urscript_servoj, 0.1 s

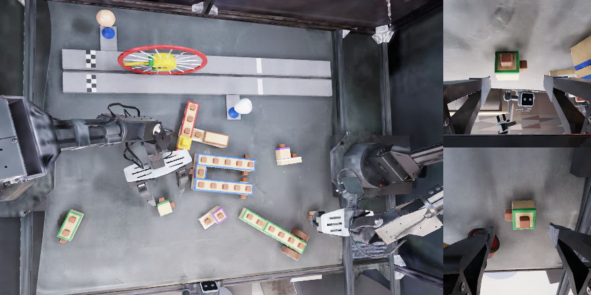R joints 43 -19 55 -1 52 135, -149 -321 61, -1 -1 -100, 0 -100 1, 63. L joints 15 15 38 -61 53 -47, -68 112 49, -67 -23 -71, 30 -95 2, 60. Camera -4 197 870, 7 -27 -96, -2 -96 27
servoj([0.7591, -0.3257, 0.9653, -0.0154, 0.9124, 2.3511]) # right
rq_move(3) # right
servoj([0.2644, 0.2606, 0.6590, -1.0686, 0.9237, -0.8226]) # left
rq_move(14) # left

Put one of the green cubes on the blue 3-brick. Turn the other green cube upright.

servoj([0.7598, -0.3277, 0.9654, -0.0154, 0.9133, 2.3513]) # right
rq_move(2) # right
servoj([0.2636, 0.2809, 0.6603, -1.0685, 0.9312, -0.8153]) # left
rq_move(13) # left
